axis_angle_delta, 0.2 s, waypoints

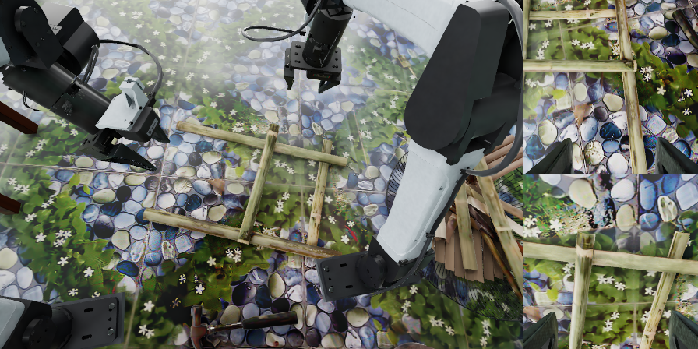R 411 -224 235, 5 -1 -100, -23 -97 0, 70. L 249 92 285, -29 -62 -73, -91 41 1, 53. Camera 27 -10 689, 36 -16 -92, -16 -98 11

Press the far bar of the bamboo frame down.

right rotation: 0.81 0.48 0.33 0.1; gripper: 7.0
left position: -0.3 0.2 0.2; rotation: -0.28 0.88 0.37 0.7; gripper: 5.4
